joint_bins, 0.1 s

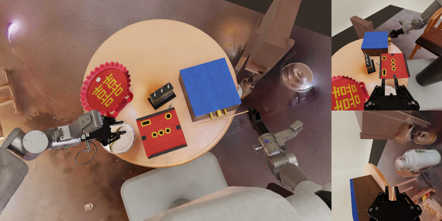R joints -22 19 -2 -53 107 3 28, 286 -389 9, 87 -7 -49, -49 1 -87, 16. L joints -59 60 97 -93 -41 -9 -43, 342 100 270, -4 -82 -58, -100 6 0, 23. Camera 141 28 1176, 22 -8 -97, -35 -94 0

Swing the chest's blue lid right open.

122 125 125 119 117 113 127 59 128 128 128 128 128 128 128 86
